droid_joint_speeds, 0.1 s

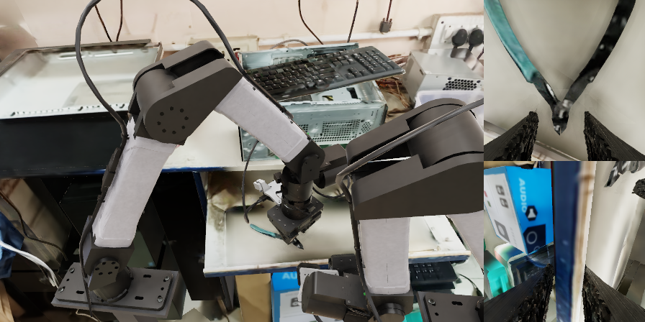R joints 89 124 22 24 50 -15, 136 -99 -96, 78 11 -62, 61 10 78, 28. L joints -60 125 72 -38 -2 -105, 189 -2 -69, 3 3 -100, 71 -71 0, 43. Camera -250 2 549, 73 15 -67, 13 -99 -8

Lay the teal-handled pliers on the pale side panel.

[0.01, 0.00, 0.02, -0.02, 0.00, 0.01, 1.00, 0.00, 0.06, -0.03, 0.09, 0.00, 0.00, 0.55]
